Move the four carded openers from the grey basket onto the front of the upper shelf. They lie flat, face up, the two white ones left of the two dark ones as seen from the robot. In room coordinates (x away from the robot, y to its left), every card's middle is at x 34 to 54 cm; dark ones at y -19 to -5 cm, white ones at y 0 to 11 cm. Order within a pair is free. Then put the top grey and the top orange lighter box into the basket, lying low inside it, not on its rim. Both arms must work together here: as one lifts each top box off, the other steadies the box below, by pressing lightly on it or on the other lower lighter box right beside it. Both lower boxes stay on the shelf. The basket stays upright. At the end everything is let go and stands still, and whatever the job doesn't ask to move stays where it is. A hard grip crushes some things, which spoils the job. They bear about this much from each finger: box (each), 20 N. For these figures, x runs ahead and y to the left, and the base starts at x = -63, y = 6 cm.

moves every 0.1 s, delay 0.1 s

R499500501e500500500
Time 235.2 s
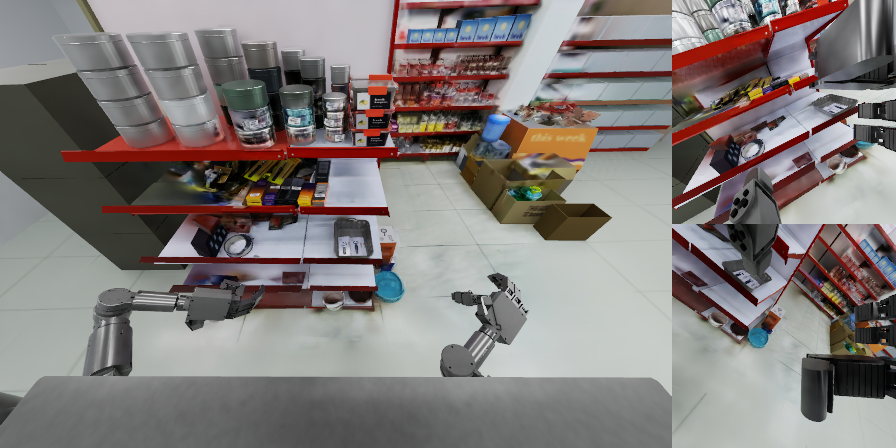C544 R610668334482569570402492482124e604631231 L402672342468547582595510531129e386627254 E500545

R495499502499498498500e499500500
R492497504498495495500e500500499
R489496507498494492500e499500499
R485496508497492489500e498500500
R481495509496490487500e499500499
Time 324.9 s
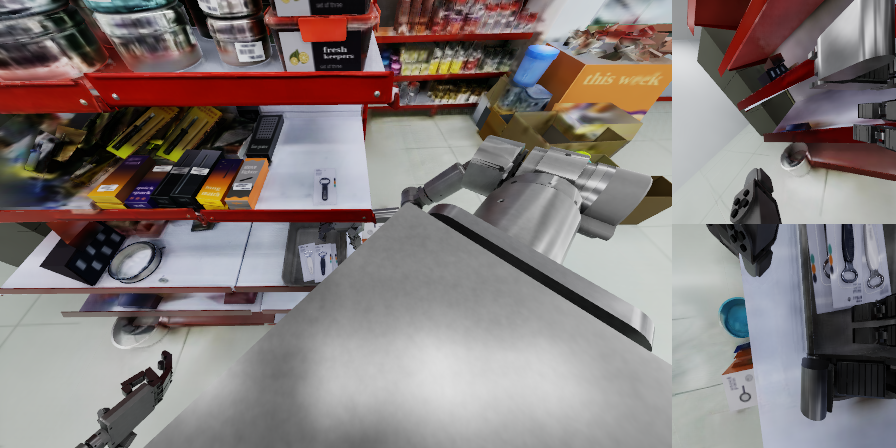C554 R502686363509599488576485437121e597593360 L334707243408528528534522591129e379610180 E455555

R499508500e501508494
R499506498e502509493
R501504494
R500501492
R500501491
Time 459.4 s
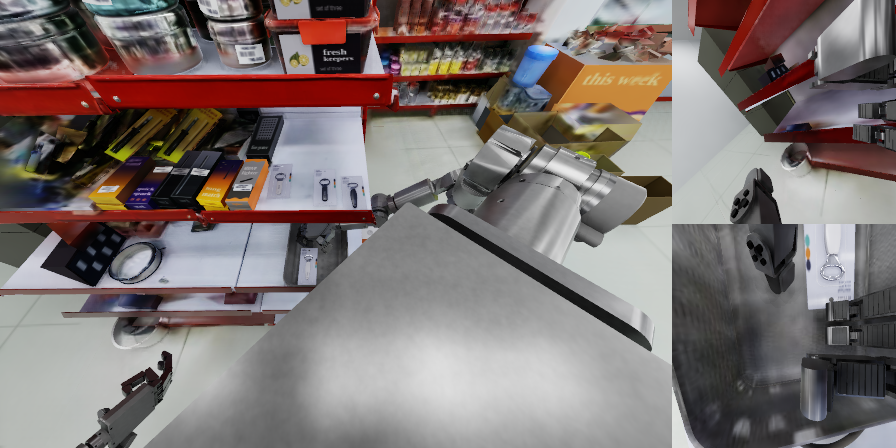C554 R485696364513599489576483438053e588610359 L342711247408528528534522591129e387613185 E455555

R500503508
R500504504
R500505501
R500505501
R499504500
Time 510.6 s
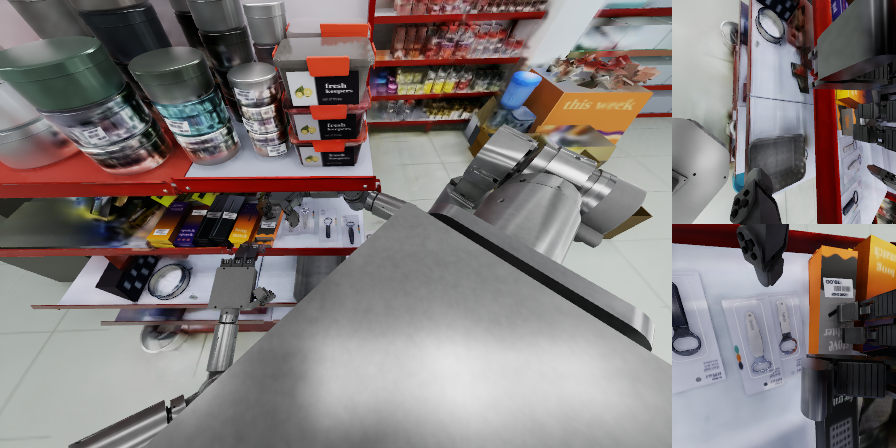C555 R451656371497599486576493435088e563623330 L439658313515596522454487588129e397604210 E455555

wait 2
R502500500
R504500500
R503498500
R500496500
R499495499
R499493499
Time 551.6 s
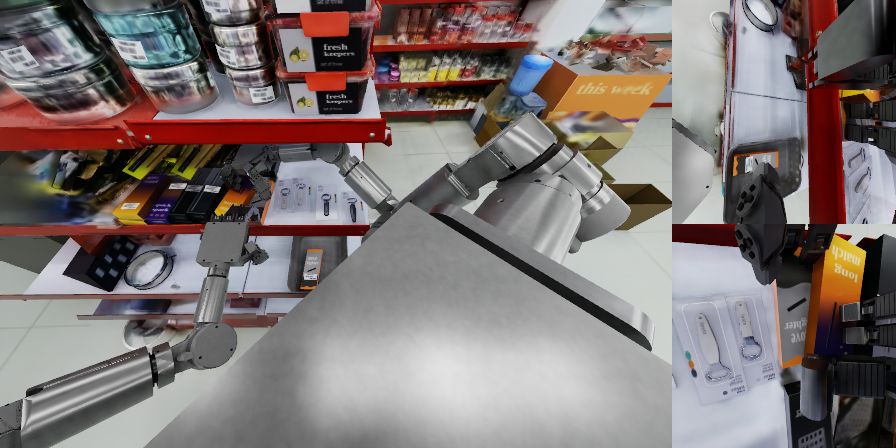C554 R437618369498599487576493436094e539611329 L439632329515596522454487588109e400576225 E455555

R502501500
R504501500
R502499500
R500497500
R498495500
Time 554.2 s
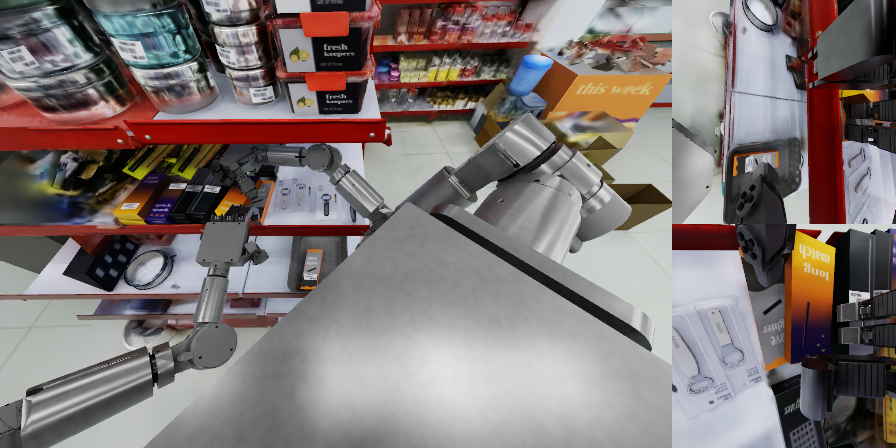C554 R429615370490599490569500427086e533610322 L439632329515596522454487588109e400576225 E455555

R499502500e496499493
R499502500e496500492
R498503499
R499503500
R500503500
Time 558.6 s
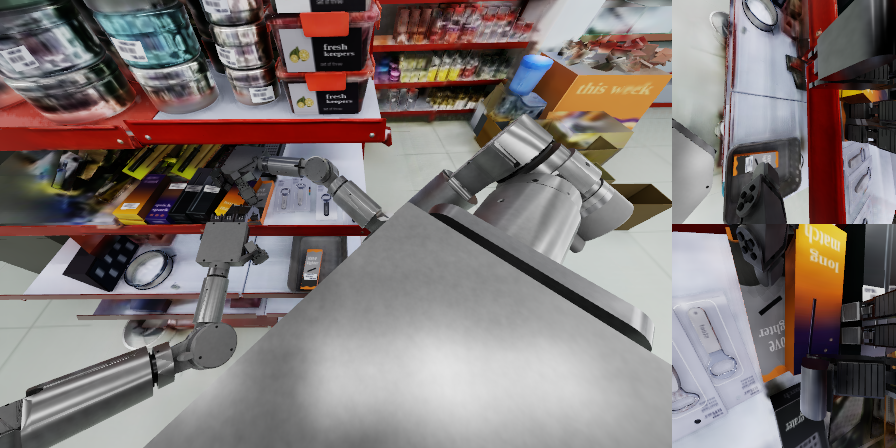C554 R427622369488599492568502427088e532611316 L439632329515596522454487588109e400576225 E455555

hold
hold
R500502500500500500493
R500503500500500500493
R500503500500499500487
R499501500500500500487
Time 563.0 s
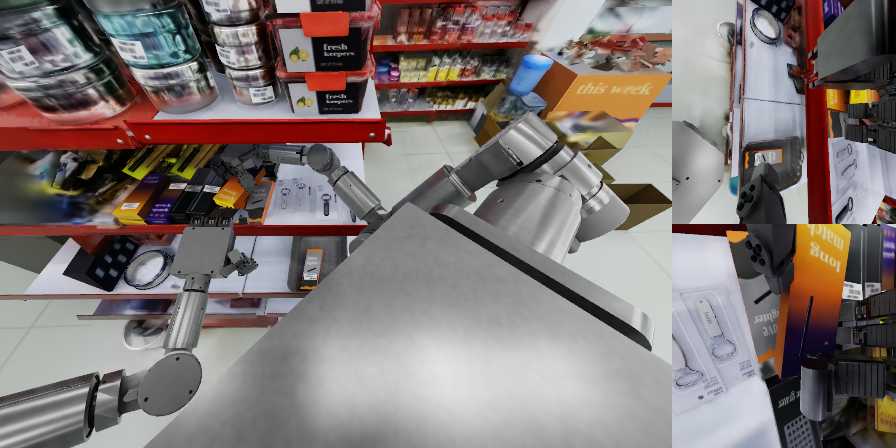C554 R428615374486599492568504427061e530608319 L438619316515596522454487588108e389566222 E455555

L495498491
L492499490
L492499489
L492499489e487505488
L492499489e486506487
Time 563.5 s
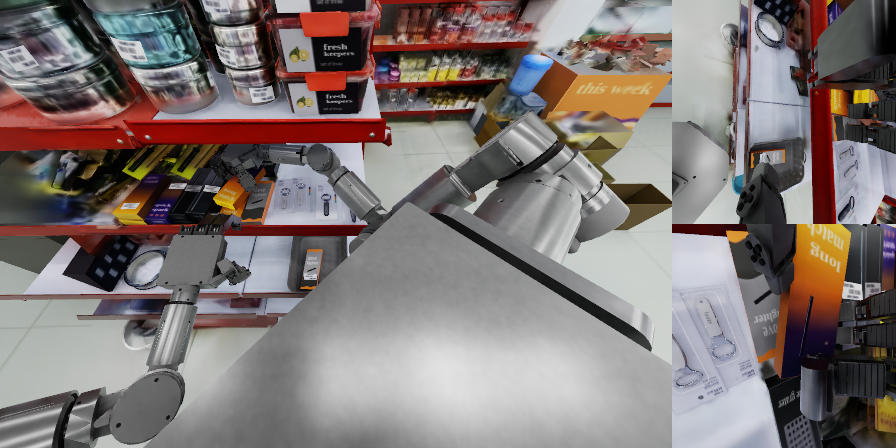C554 R428615374486599492568504427061e530608319 L435618311515596522454487588108e384566219 E455555

L492499489
L492499489
L493499492
L493499492
L493499490e489506487
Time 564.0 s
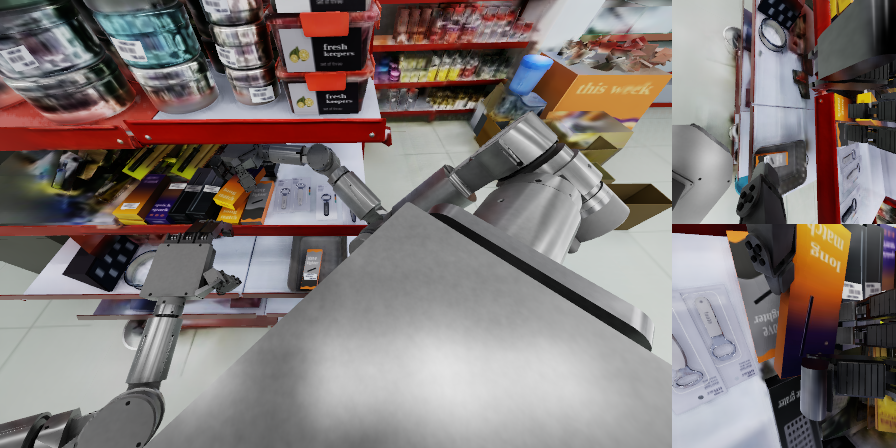C554 R428615374486599492568504427061e530608319 L431618305515596522454487588108e379566214 E455555

L492499489e488507485
L492500488
L492500489
L492499489
L492499489
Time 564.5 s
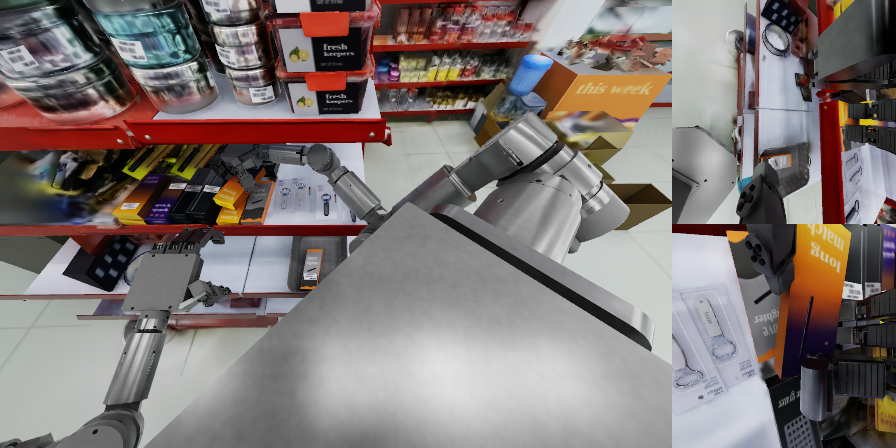C554 R428615374486599492568504427061e530608319 L427617299515596522454487588108e374567208 E455555

L493499492e491505486
L494499493e491507486
L495500492
L495500492
L495500493
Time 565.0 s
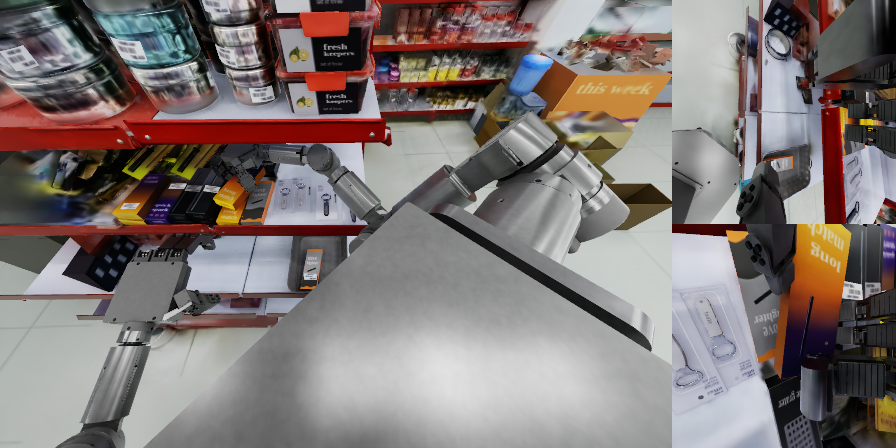C554 R428615374486599492568504427061e530608319 L423616295515596522454487588108e370568202 E455555

L495500494
L496500495
L497499496e495505491
L497500496e495506490
L497500496
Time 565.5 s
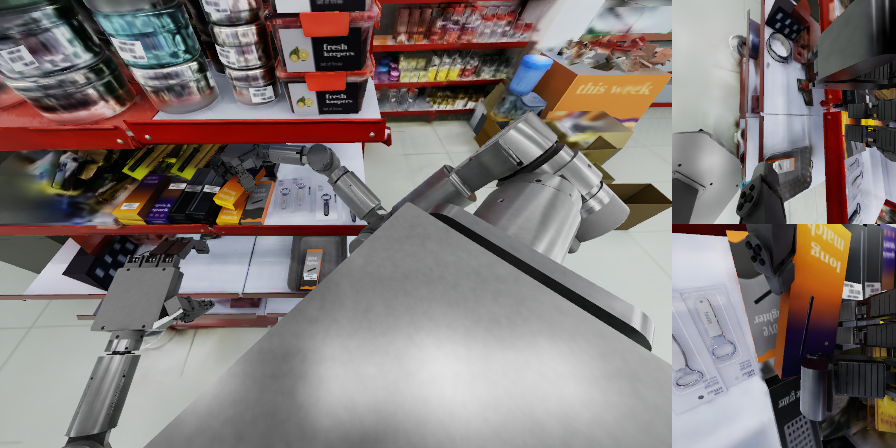C554 R428615374486599492568504427061e530608319 L421616292515596523454487588108e368568199 E455555

L498500496
L498500497
L498500497
L499500497
L499500498
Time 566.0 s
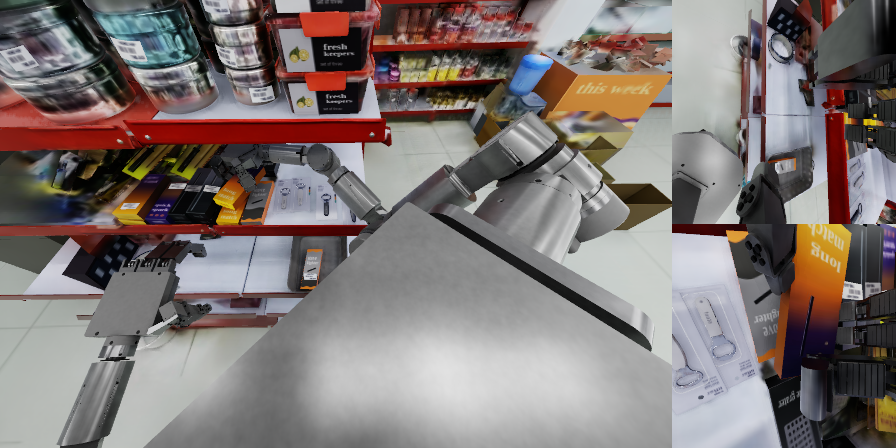C554 R428615374486599492568504427061e530608319 L420616290515596522454487588108e366568196 E455555

L499500498
L499500498
L499500498
L499500498e498504494
L499500498e498504494
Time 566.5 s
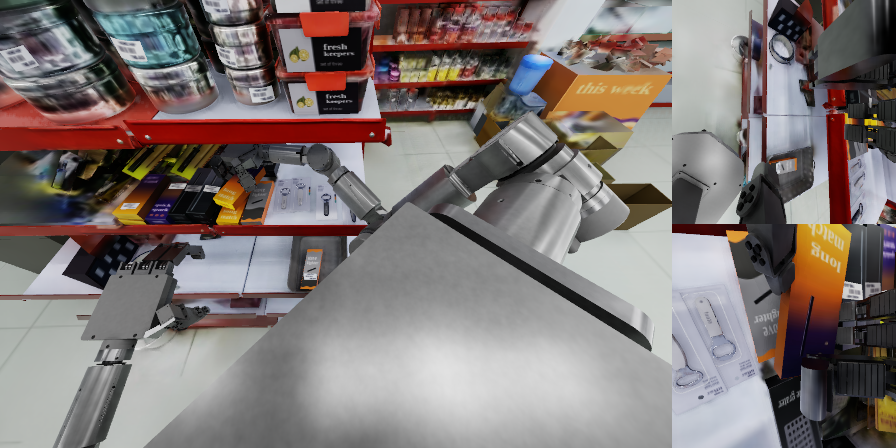C554 R428615374486599492568504427061e530608319 L419616289515596522454487588108e366568195 E455555

L499500498
L498500499
L499500498
L499500498
L499500498
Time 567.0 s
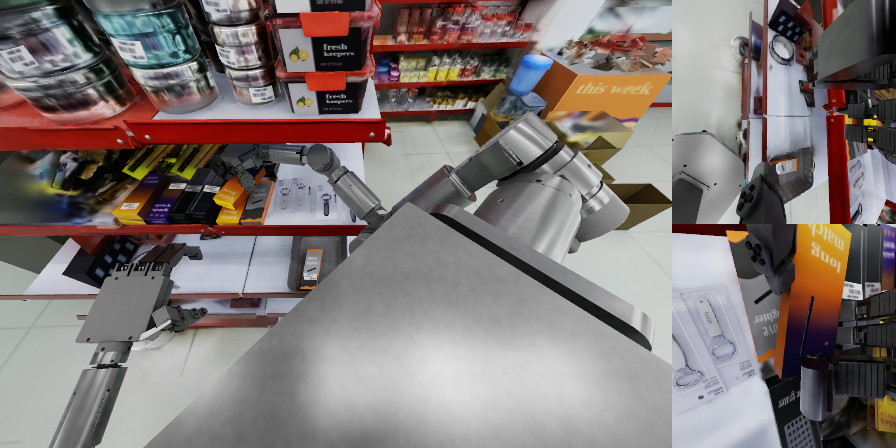C554 R428615374486599492568504427061e530608319 L418615288515596522454487588108e365568193 E455555

hold
hold
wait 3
R503499501500500501490e501502498
R512496501499501502490e502504492
R524494501497502503490e502506485
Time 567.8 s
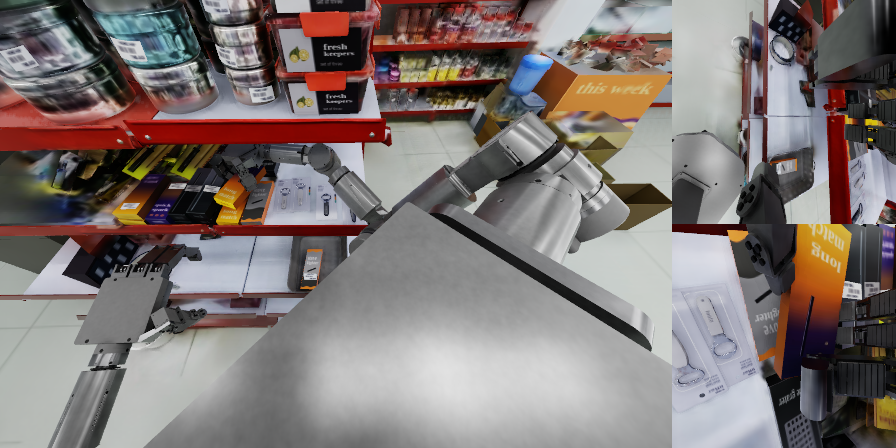C554 R429614374485598492568504427061e530609318 L418616287515596522454487588108e365568193 E455555

R535494502497502503490e503506479
R546495501497502503490e503506474
R554497499498503503490e504505471
R559499497499505502490e504505469
R561502493501505500490e504503470
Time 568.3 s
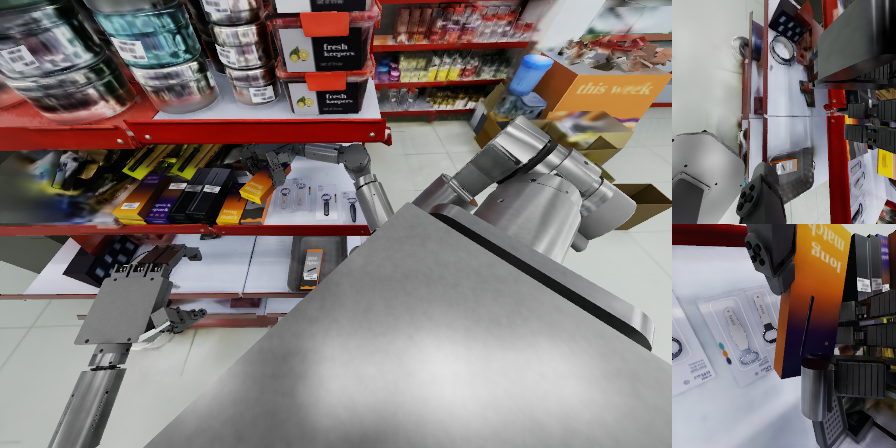C554 R453611375479597489564505423061e532611306 L418616287515596522454487588108e365568193 E455555

R557505489502504498490e504501473
R548505488501503497490e503500478
R537505489501503497490e502499483
R522503492e501499488
R508501497e500500496
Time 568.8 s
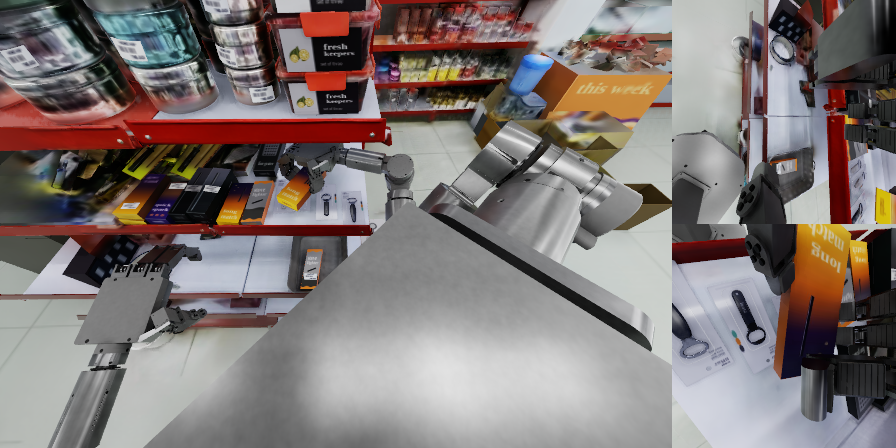C554 R479613370482598493558504419061e534612294 L418616288515596522454487588108e365568193 E455555

hold
hold
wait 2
R499500500501500500490e501501499
R496500500503499500490e503502498
R493498501506499501490e506504497
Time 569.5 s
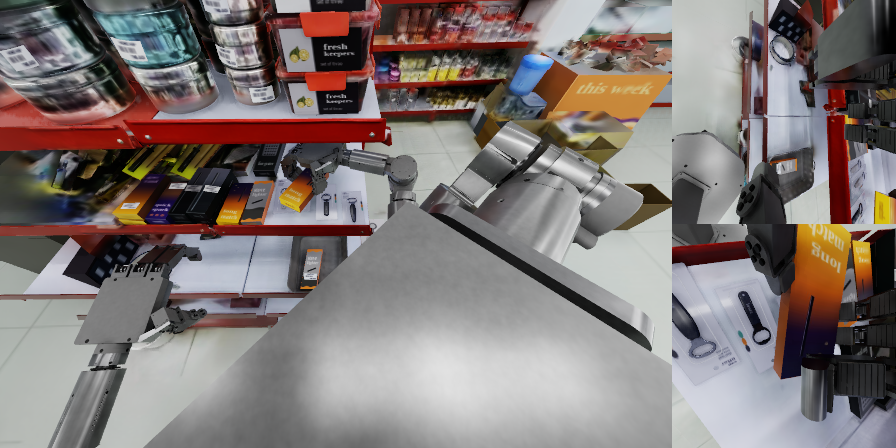C554 R480613369482598494559505419061e534612292 L418616288515596522454487588108e365568193 E455555

R490496500508498502490e510506495
R487495498509498502490e512508494
R484494496511498503490e515509491
R482494492511497504490e517509490
R480493488510497504490e519509489
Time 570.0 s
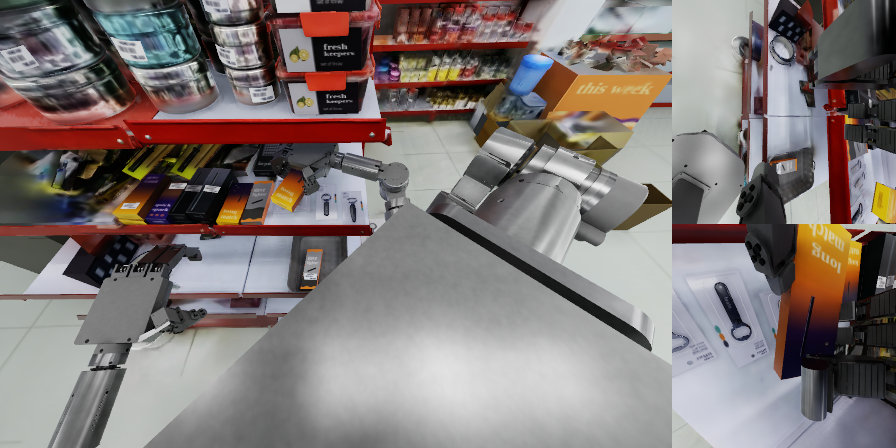C554 R473610368478597511561522424060e540615289 L418616288515596522454487588108e365568193 E455555

R479492484510498505490e521509486
R480492479509499507490e523508483
R481494474507499507490e524507482
R483496471504500507490e524505482
R485497468502500507490e524504481
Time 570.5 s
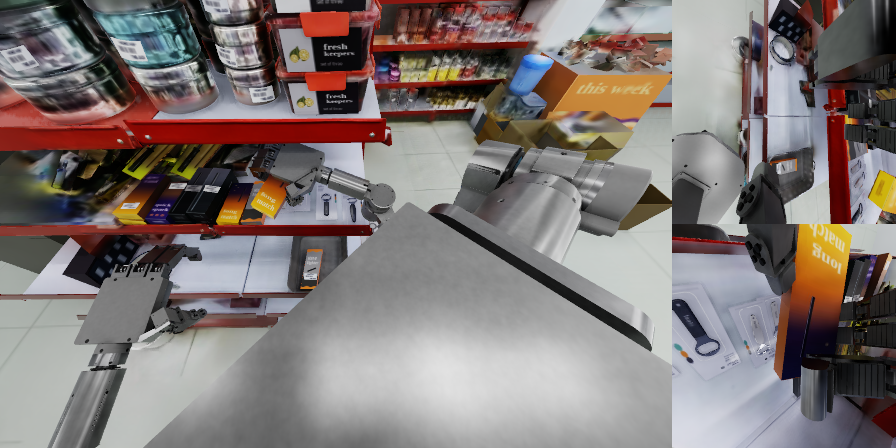C554 R461605358467591527560542431060e552619281 L418616288515596522454487588108e365568193 E455555

R488500465499501506490e524502480
R492502464497502505490e524500478
R495505463495503504490e524498478
R498509462492503502490e523496478
R501512462491503500490e522494478
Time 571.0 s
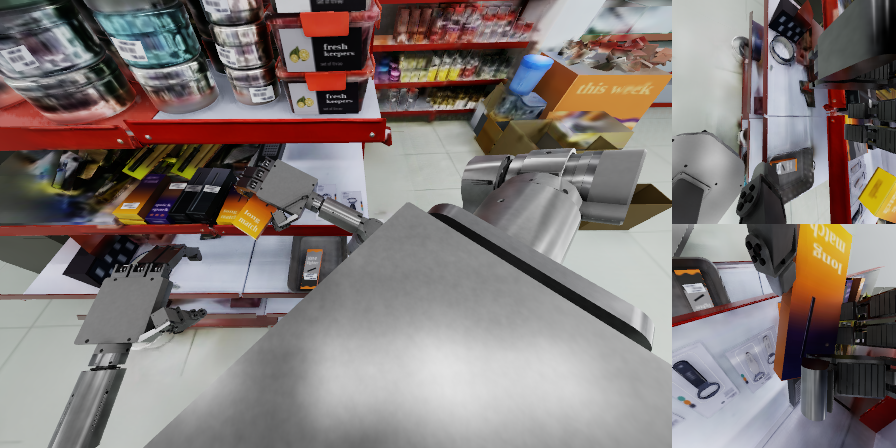C554 R456605339460588525553545428060e564619270 L418615288515596522454487588108e365568193 E455555

R503513463491503499490e520493479
R505514462489503498490e519491479
R507514463489502496490e517490479
R508514465491502495490e514488479
R507511467491501496490e512490483
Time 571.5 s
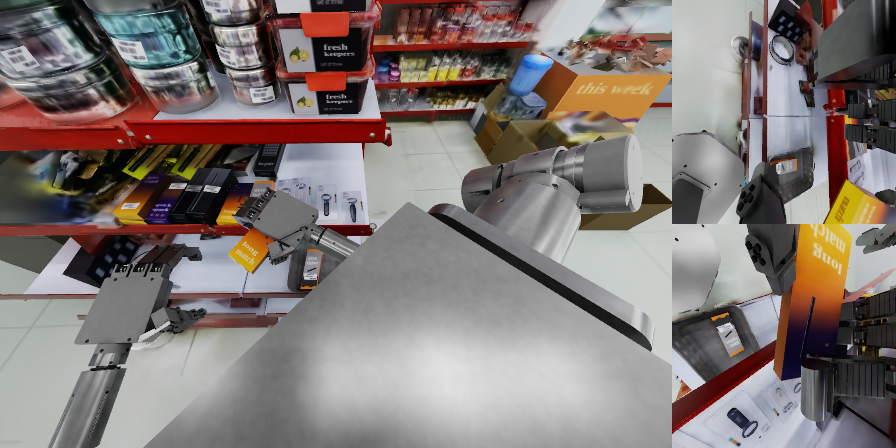C554 R458612319465593511551529419060e575615260 L418615288515596522454487588108e365568193 E455555

R507509472492500496490e509491484
R507507477493500496490e507494488
R505505482494500497490e505496492
R503503490497500498490e502498495
R501501497e500500497
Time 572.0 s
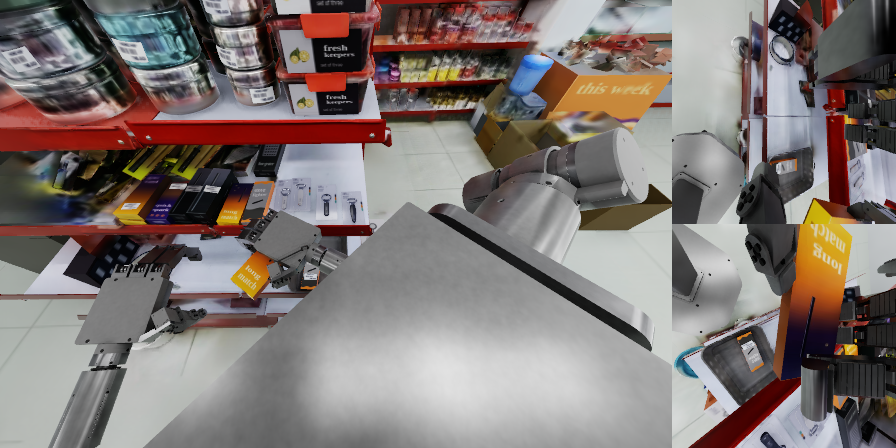C554 R461617306471596500552516416060e579611254 L418616288515596522454487588108e365568193 E455555

hold
hold
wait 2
R501501498e502500500
R503506495500499499490e506501504
R506514492499498497490e512504508
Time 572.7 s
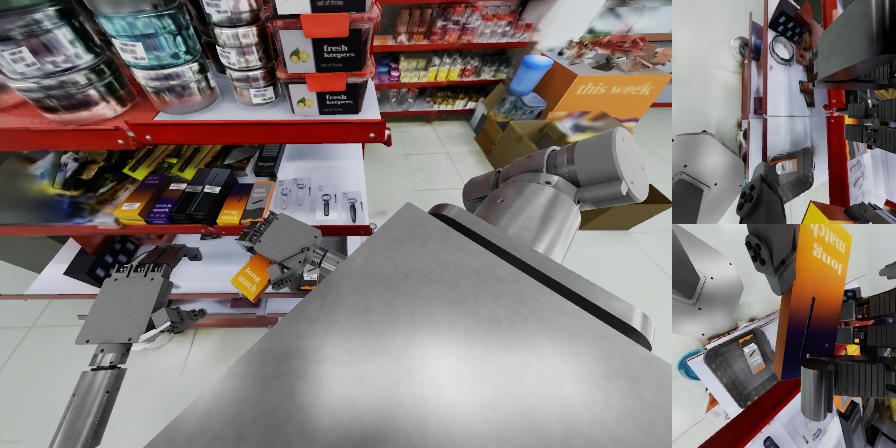C554 R462618305471596499552515416060e581611255 L418616288515596522454487588108e365568193 E455555

R509521489498497497490e517506513
R512525488498496497490e522507518
R516529489499496496490e525508522
R519532490498496496490e527507526
R521533494499496496490e528507529
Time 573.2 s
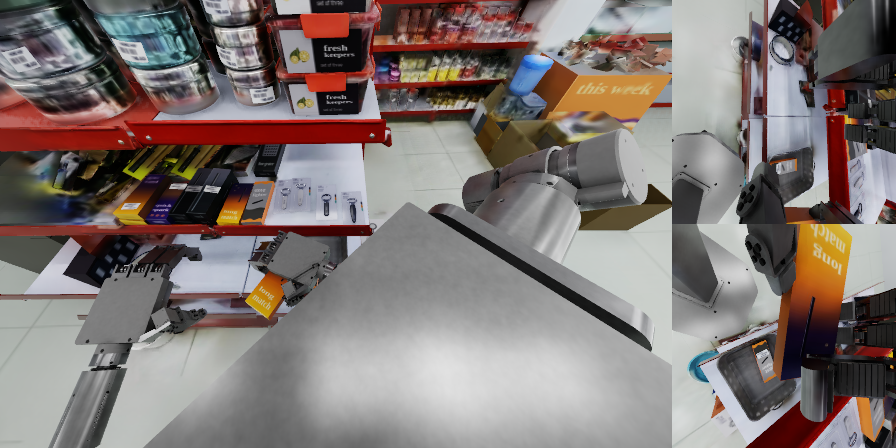C554 R468631299477597492558508419060e591615264 L418616288515596522454487588108e365568193 E455555

R523532498500496496490e528505533
R524531503501497497490e527504535
R523528506501497498490e525502536
R522524510502497498490e522500536
R520521512502497499490e519498535
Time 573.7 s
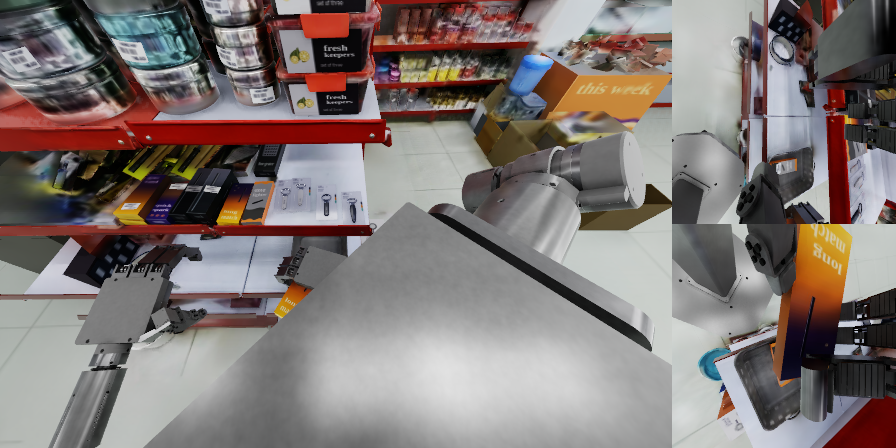C554 R480647299482598489563503422060e605617281 L418616288515596522454487588108e365568193 E455555

R518517513502497499490e517497532
R515513512502497499490e513496529
R512509510e510496524
R509506509502498500490e507496517
R505503505e504497510
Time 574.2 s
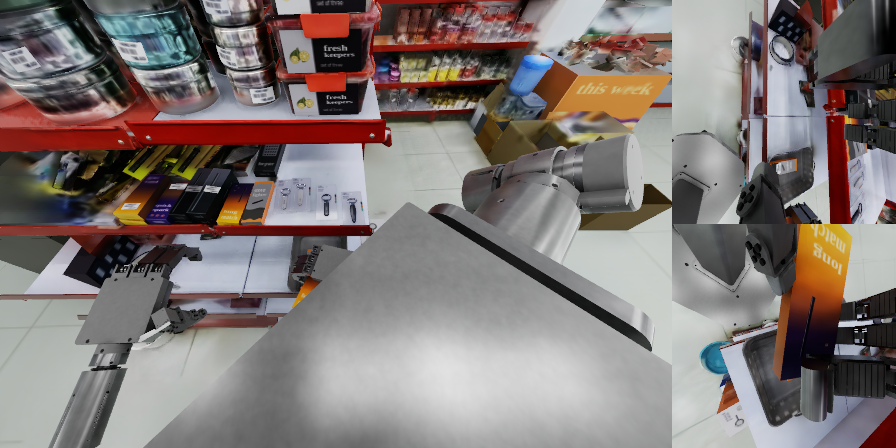C554 R488655305483598490566504425060e613616296 L418616288515596522454487588108e365568193 E455555

R502501502e501499504
hold
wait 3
R500505502
R501511504499500500490
R501512504
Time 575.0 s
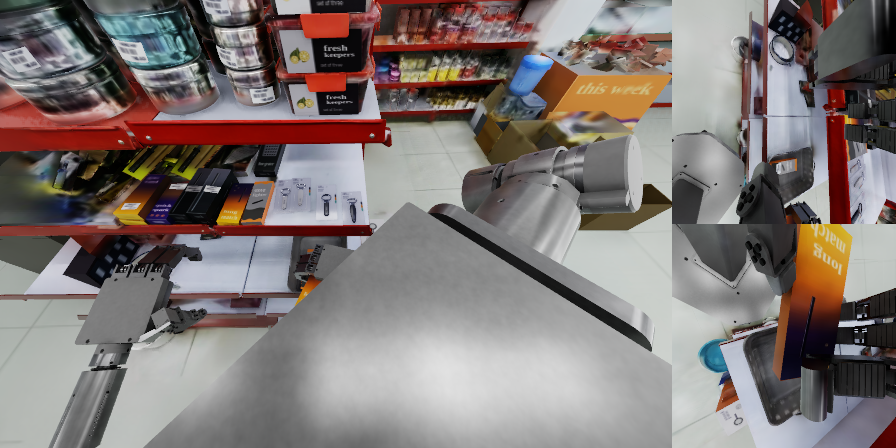C554 R489658307483598491567504426060e614615300 L418616288515596522454487588108e365568193 E455555

R501512504499499500490
R501512505
R501512505499500500490
R501512504
R501512504499499500490
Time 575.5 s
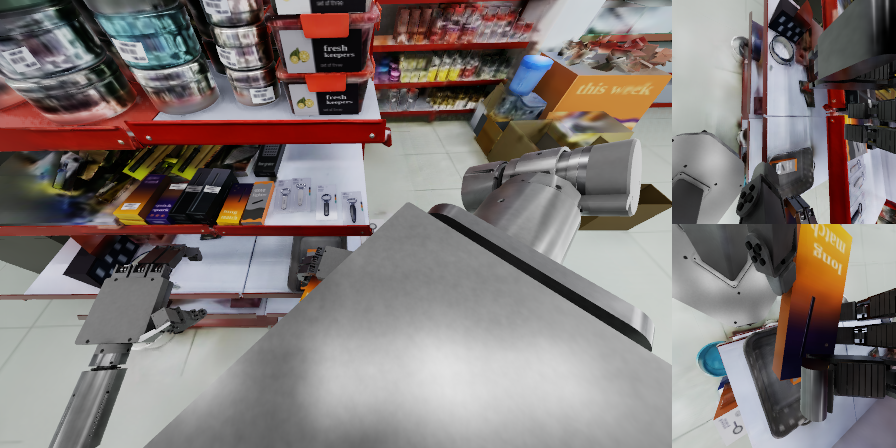C554 R490665309483598488567502426060e612616307 L418616288515596522454487588108e365568193 E455555

R500512505
R501513505
R501512504499500500490
R501511504
R501511505499499501490
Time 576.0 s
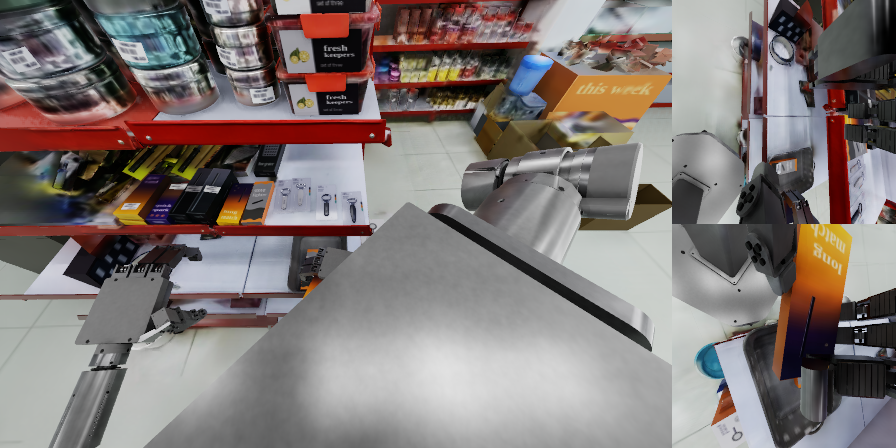C554 R490672311483598486568501426060e610616313 L418616288515596522454487588108e365568193 E455555

R501512504
R501513505500500500490
R500512504499500500490
R500512504
R501512504499499500490
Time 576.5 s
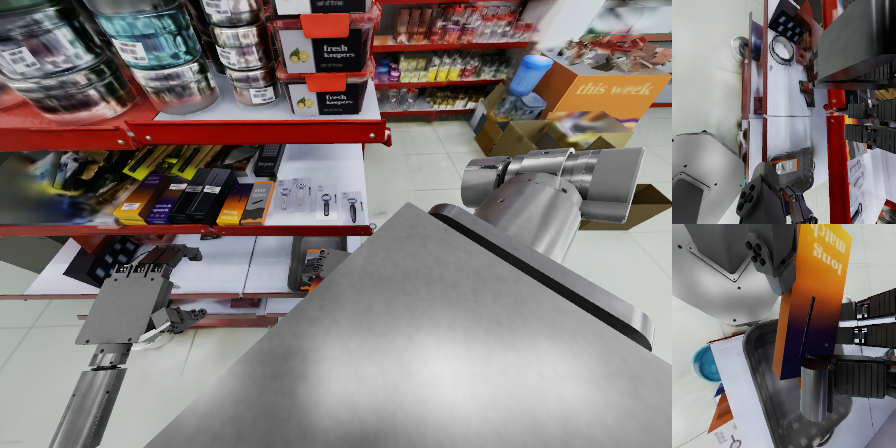C554 R491679314483597484568500427060e607617318 L418616288515596522454487588108e365568193 E455555

R501510507498498500490
R502508511498497500490
R502507512498497500490
R502507511498498500490
R502508511498497500490
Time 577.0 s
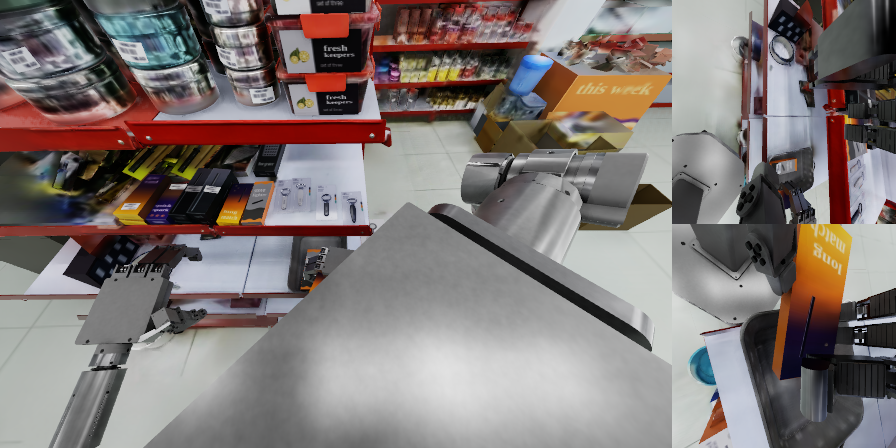C554 R492684318483596478571497430060e604616325 L418616288515596522454487588108e365568193 E455555

R502507511498497500490
R502506511498498500490
R502508511498497500490
R502508511498497500490
R502507512498497500490
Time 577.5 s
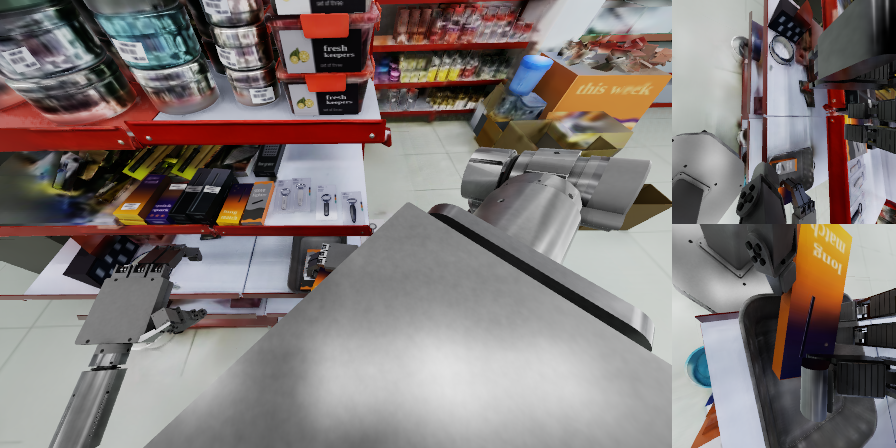C554 R493688323484595472575493434060e601614334 L418616288515596522454487588108e365568193 E455555

R502507511498497500490
R502507511498498500490
R501505512500498500490e489495514
R501504513501497500490e490494514
R501503514501498500490
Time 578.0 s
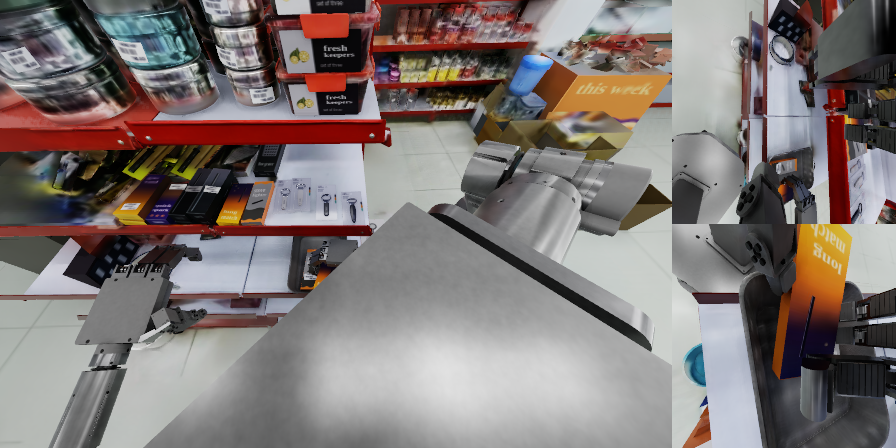C554 R494692329486594468578491438060e596612341 L418616288515596522454487588108e365568193 E455555

R501503514502498500490
R501502511
R501502512501498500490
R501503513501497500490
R501503513502497500490
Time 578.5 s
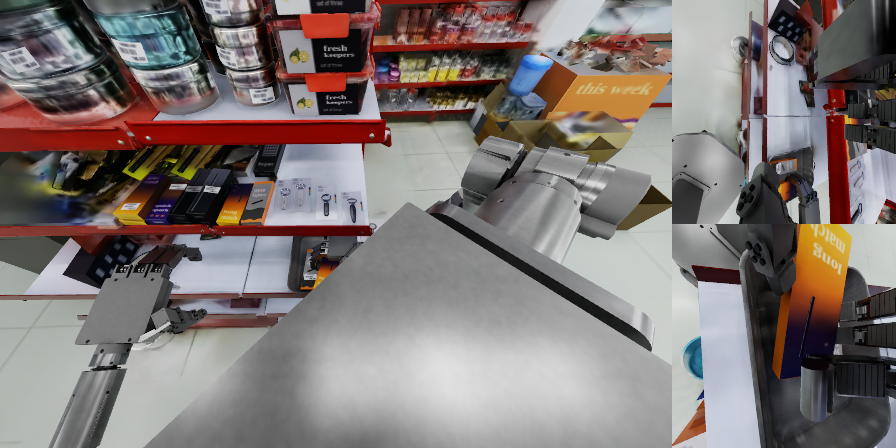C554 R495694336487594469580492441060e592610345 L418616288515596522454487588108e365568193 E455555

R501503512
R501502511501498500490
R501501506e492496507
R500504503503499500490
R500506504504499500490
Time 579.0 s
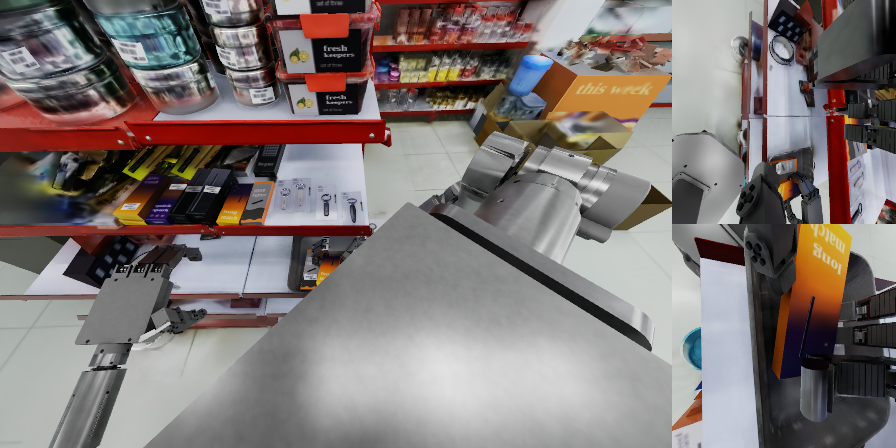C554 R496696341489595471582493444060e588609348 L418616288515596522454487588108e365568193 E455555

R499506503504499499490
R499506502504499499490
R500505502504499500490
R500505502503499500490
R499504501502499500490
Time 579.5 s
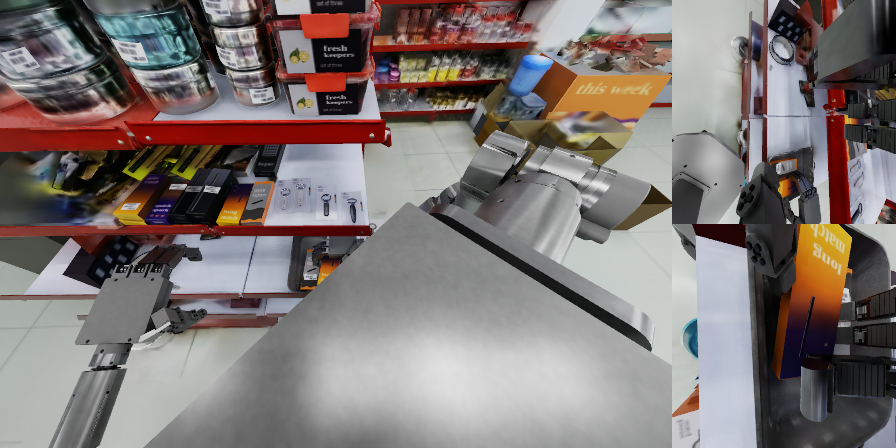C554 R496700342490597478584496445060e586610347 L418616288515596522454487588108e365568193 E455555

R499503501503499500490
R500503502
R500503501502500500490
R499503501
R499501500501500500490e494498504
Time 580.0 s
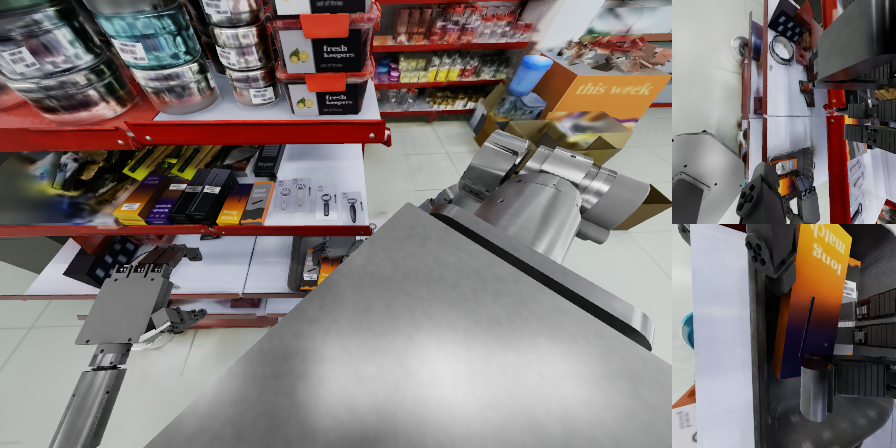C554 R496702343491598483584498446060e584611346 L418616288515596522454487588108e365568193 E455555

R500501500e495498504
R500501501501500500490
R500502500
R500502499501500500490
R500502500
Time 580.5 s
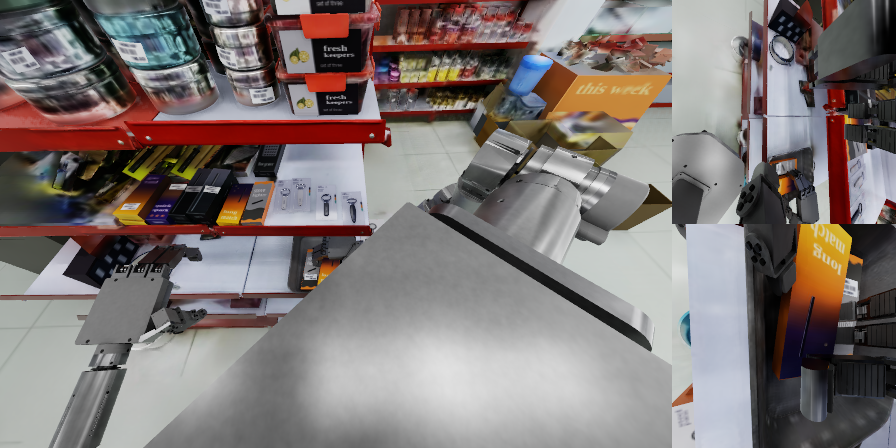C554 R495703343490598484584500446060e582612346 L418616288515596522454487588108e365568193 E455555

R500502500502500500490
R500502500
hold
R500502500502500499490
R500503500
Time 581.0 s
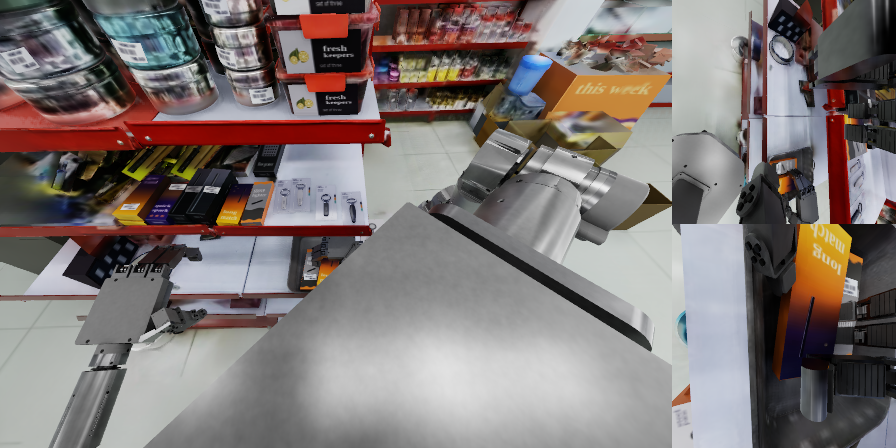C554 R495703343489598486584501445059e581612346 L418616288515596522454487588108e365568193 E455555

R501503500
R501503501502500500490
R500502501
R500502501
R501503501
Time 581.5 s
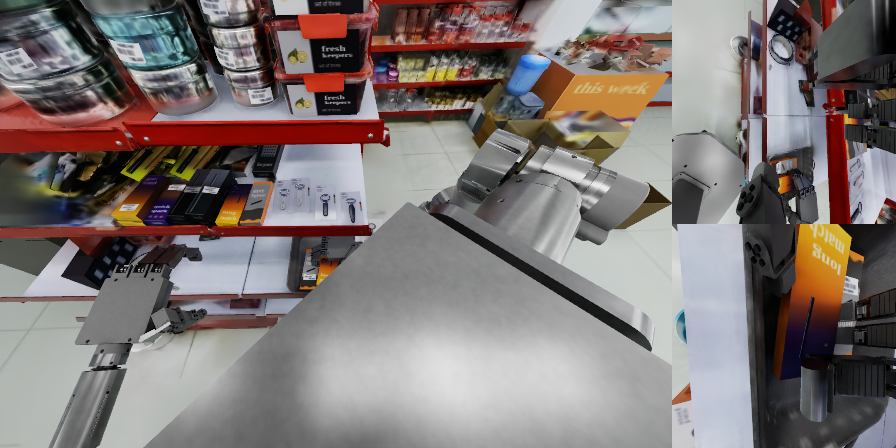C554 R494703344489598487584502445059e581613345 L418616288515596522454487588108e365568193 E455555

R501503501
R501502501
R501502501
R501502500
R501502500
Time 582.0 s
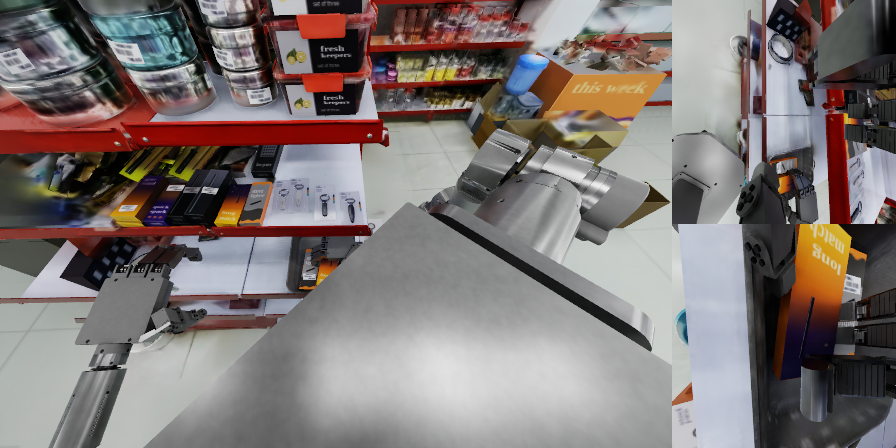C554 R494703344489598487583502445059e581613345 L418616288515596522454487588108e365568193 E455555

R501502501
R501502501
B500500505
B500500506
B500500506
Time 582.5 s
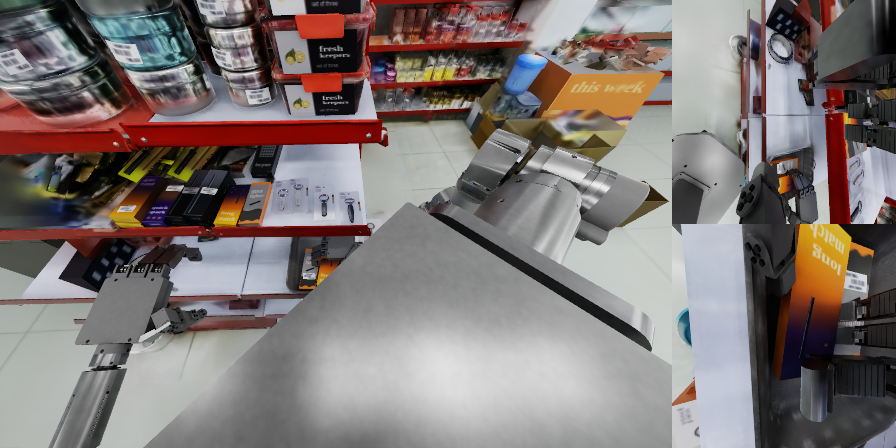C554 R494703344489599487584502445059e580613345 L418616288515596522454487588108e365568193 E455555

B500500507
B500500507
B500500508
B500500508
B500500509
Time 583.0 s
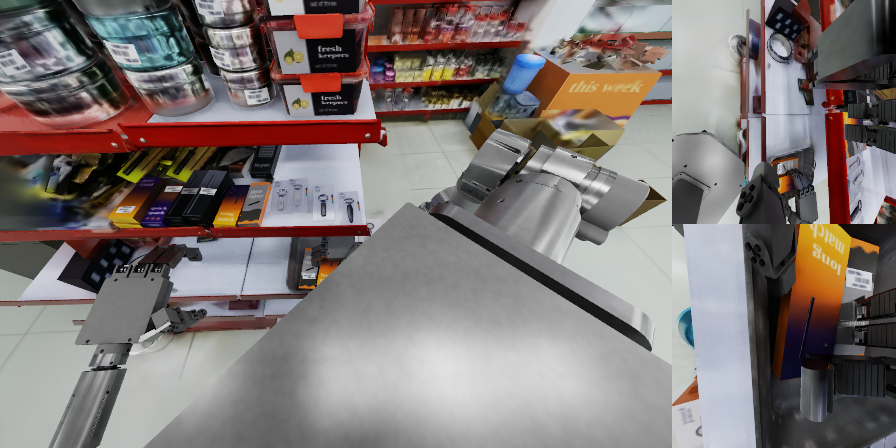C554 R494703344489599487584502445059e580613345 L418616288515596522454487588108e365568193 E455555

B500500509
B500500510
B500500510
B500500510
B500500511
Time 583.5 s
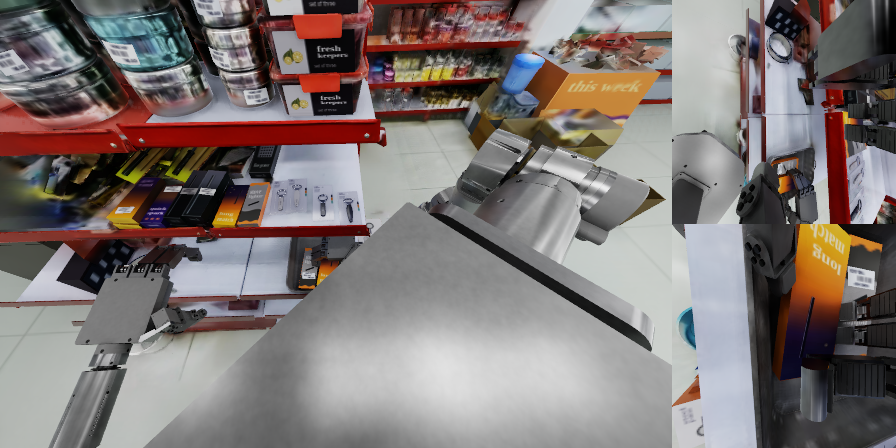C554 R494703344489599487584502445059e580613345 L418616288515596522454487588108e365568193 E455555

R500500501501499500529 B500500511
R501499501501499500529 B500500511
R501499501501500499517 B500500511
R501499499500500499505 B500500512
B500500511
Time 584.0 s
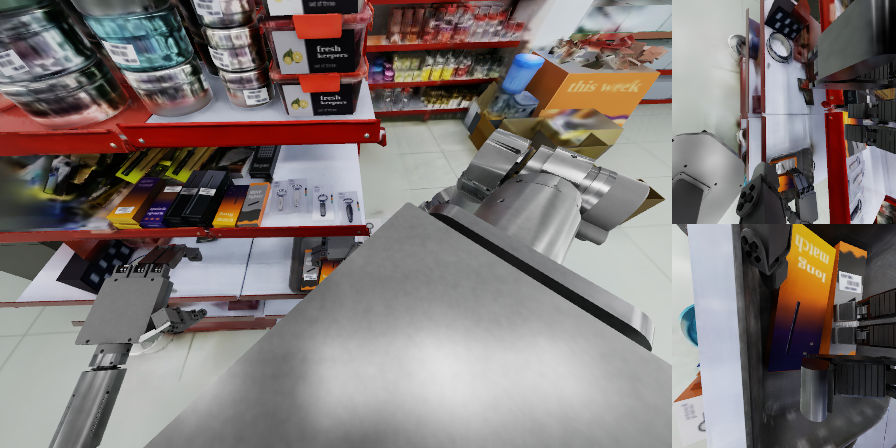C554 R495704344490599489584502446073e580613345 L418616287515596522454487588108e365568193 E455555

B500500507
hold
hold
hold
hold
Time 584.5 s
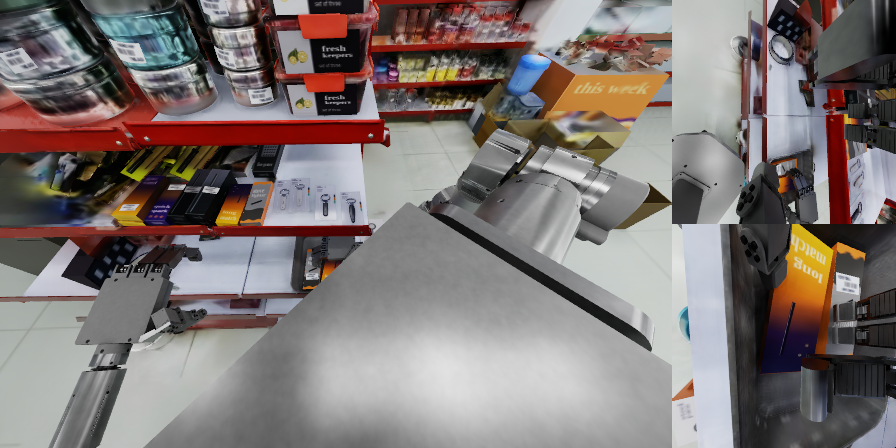C554 R495704344490599489584502446074e582612346 L418616288515596522454487588108e365568193 E455555

R499497500500501501500e502499501
R497487500501502502500e508496504
R497479497500504503500e516492508
R499476494499505502500e517490509
R503479492498504500500e516490509
R503487494497503500500e511493505
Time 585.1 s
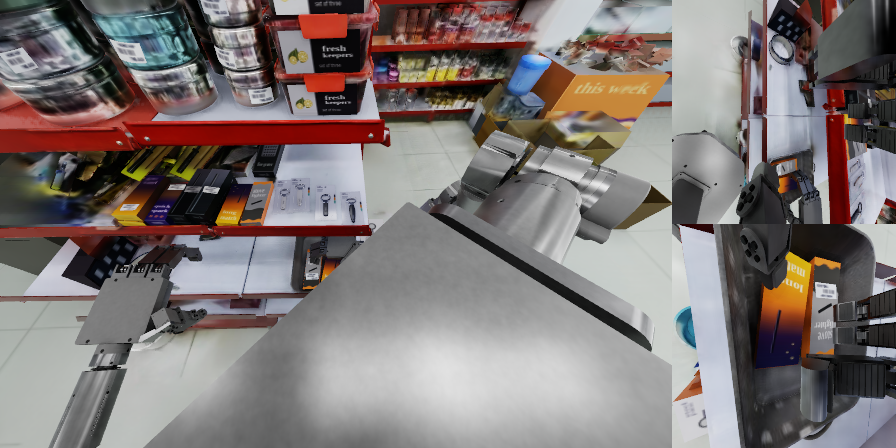C554 R494695342486599490581505441074e587610348 L418616288515596522454487588108e365568193 E455555

R502496498e504498502
hold
hold
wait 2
R498499493e501502497
R493498474499500502500e503509487
